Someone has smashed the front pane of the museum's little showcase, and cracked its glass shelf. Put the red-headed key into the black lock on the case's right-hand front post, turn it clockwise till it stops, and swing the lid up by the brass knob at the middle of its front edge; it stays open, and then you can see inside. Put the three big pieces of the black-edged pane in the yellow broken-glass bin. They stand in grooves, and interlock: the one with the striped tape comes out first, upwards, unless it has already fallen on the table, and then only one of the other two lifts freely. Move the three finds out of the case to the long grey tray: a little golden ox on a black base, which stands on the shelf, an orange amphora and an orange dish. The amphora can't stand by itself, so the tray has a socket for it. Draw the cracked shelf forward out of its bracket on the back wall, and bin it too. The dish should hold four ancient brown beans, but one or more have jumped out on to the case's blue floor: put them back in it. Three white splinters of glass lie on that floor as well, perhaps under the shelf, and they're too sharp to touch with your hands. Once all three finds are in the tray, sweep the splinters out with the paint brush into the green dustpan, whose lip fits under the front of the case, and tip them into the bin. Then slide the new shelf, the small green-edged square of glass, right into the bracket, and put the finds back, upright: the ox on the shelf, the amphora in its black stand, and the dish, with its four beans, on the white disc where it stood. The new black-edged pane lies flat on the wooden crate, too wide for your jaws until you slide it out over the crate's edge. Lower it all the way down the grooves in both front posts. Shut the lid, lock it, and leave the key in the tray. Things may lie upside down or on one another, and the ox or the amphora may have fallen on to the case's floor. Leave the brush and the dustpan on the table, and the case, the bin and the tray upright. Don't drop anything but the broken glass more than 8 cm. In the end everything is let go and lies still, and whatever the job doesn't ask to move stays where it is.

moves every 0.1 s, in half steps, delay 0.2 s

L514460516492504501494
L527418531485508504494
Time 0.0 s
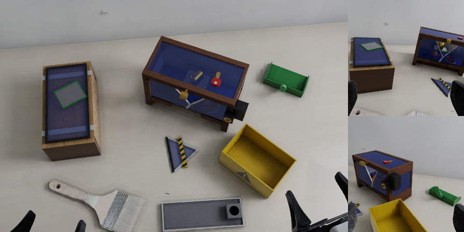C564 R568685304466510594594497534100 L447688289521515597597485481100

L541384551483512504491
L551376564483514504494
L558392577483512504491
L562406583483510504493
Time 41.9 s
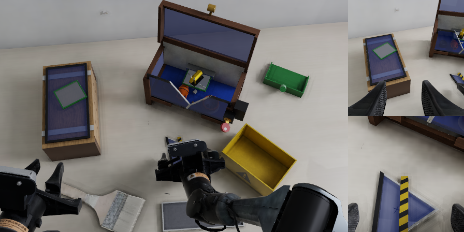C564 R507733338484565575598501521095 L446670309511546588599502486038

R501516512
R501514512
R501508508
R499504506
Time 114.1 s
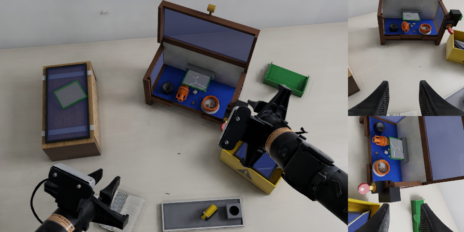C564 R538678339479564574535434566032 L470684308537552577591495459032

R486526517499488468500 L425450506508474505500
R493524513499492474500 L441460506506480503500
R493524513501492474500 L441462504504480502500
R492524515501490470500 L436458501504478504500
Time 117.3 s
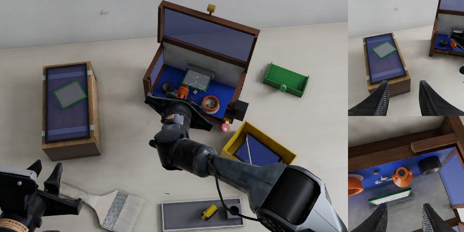C564 R507712367510557582408474530036 L446670309511547588599503486032

R505516509502496480500
R507514507502498482500
R510510503501500486500
R512506501501502490500
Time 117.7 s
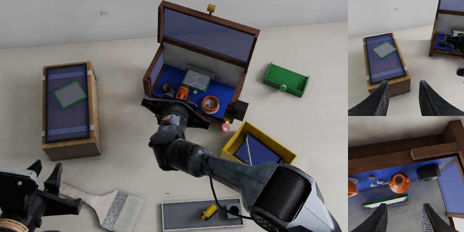C564 R505715368511555583406480526036 L446670309511547588599503486032

R512502499501504492500
R514502501503504492500
R514504500503504492500
R512504499501504494500
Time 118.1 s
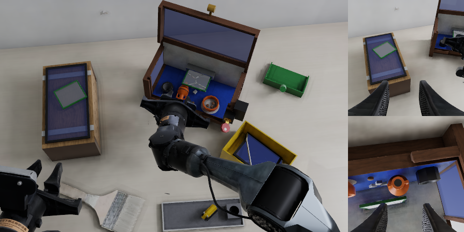C564 R505715368511555583405482525036 L446670309511547588599503486032

R508504499
R506504499
hold
hold
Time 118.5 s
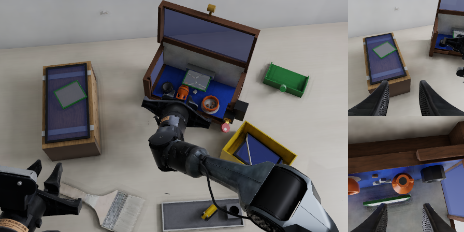C564 R506715369514554583405484526036 L446670309511547588599503486032

hold
R503516508
R502528516500504500500
R502534520
R500528522
R502514520
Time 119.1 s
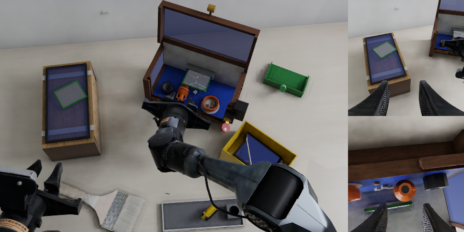C564 R506719369515554583405486526036 L446670309511547588599503486032

R500508520502502504500
R496506518
R496508518
R496510516
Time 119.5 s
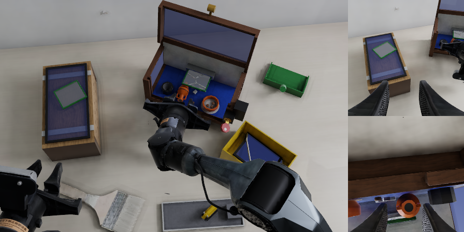C564 R507723371517554582405487528036 L446670309511547588599503486032

R496512516502502504500
R494508515
R497506512
R499506508
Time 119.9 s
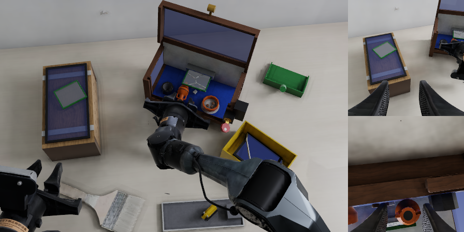C564 R507724372517554582405487529037 L446670309511547588599503486032

R499506508
R499506506
R499506506
R499506506
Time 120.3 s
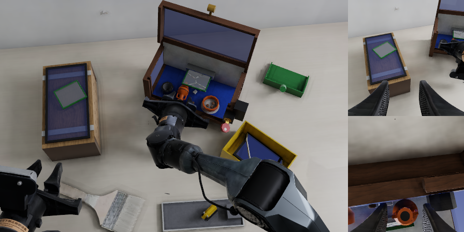C564 R506724373517554583405486529037 L446670309511547588599503486032

R500506504
R500506502
R500506500
R500506500
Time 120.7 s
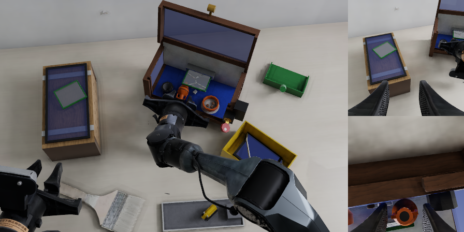C564 R507724374517553583406485529037 L446670309511547588599503486032

R500506498498498502495
R500504498498498500495
R500504498498500500492
R498504498498500500492
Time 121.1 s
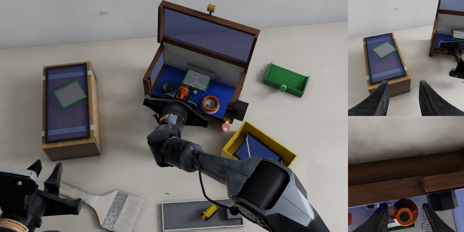C564 R507724374517553583406485529034 L446670309511547588599503486032

R498502496498500500492
R496502496498498500492
R496502496498500500495
R498502496498500500495
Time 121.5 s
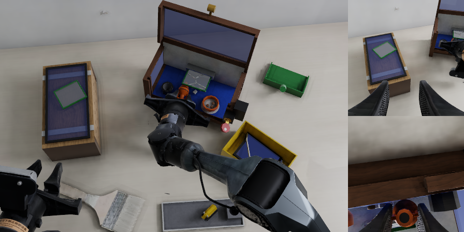C564 R507724374517553583406485530026 L446670309511547588599503486032

R496502496500500500506
R496502496
hold
hold
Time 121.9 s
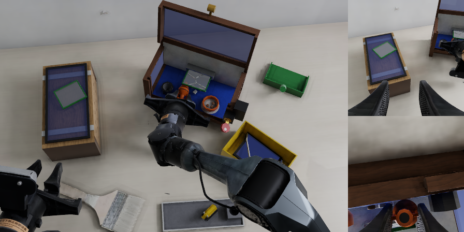C564 R507724374517553583406485530026 L446670309511547588599503486032

R495494487
R490484477
R482478460
R476470445
R477448437502498498500
R479424433
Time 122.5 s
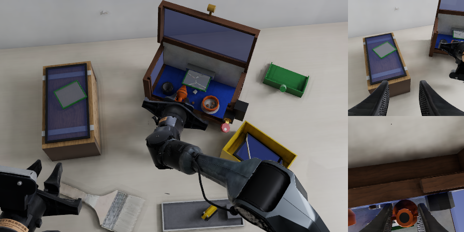C564 R505724371517555582406485530026 L446670309511547588599503486032

R496412439501512510500
R516406447500524520500
R531416453497532530500
R542428460495536532500
